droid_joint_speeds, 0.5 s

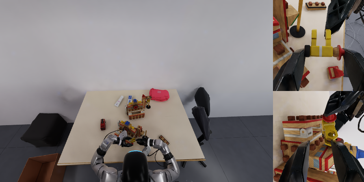R joints -28 -44 10 -17 -14 -40 55, 238 -16 132, 18 91 -37, 22 33 92, 29. L joints -41 45 -6 -28 -49 72 -48, 235 33 131, 9 -88 -46, -93 -25 29, 49. Camera -61 -8 1004, 70 1 -72, 2 -100 1

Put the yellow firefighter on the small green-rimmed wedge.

[0.00, 0.00, 0.00, 0.01, 0.00, -0.01, -0.01, 0.64, -0.03, -0.07, -0.09, 0.02, 0.03, 0.00, 0.04, 0.90]
